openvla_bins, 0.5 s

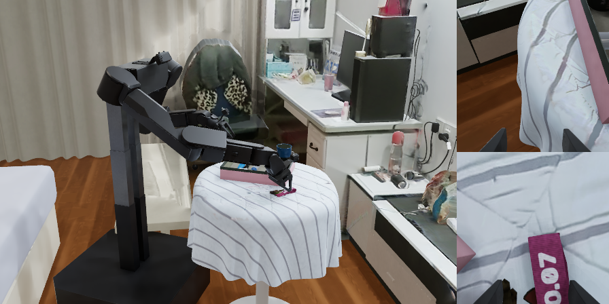R 233 141 1838, 45 74 51, 44 31 -84, 42. L 15 -77 2238, 82 57 -9, -33 33 -89, 36. Camera 788, 0 -94 -34

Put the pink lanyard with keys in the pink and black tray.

132 137 134 128 128 127 108 128 128 128 128 128 128 89
